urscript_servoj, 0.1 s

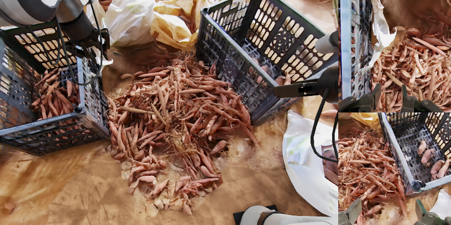R joints -6 -64 -7 -162 0 126 -10, 349 -360 390, 48 2 -87, 0 -100 -2, 88. L joints 0 13 -14 -96 -3 110 -20, 620 150 325, 2 -10 -99, 12 -99 11, 37. Camera 153 -17 801, 42 -5 -91, -18 -98 -3
servoj([-0.1028, -1.1127, -0.1205, -2.8263, 0.0018, 2.1975, -0.1811]) # right
rq_move(0) # right
servoj([0.0072, 0.2279, -0.2468, -1.6669, -0.0473, 1.9187, -0.3405]) # left
rq_move(147) # left

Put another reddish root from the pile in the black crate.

servoj([-0.0065, 0.1417, -0.2711, -1.8194, -0.1042, 1.9970, -0.3489]) # left
rq_move(149) # left
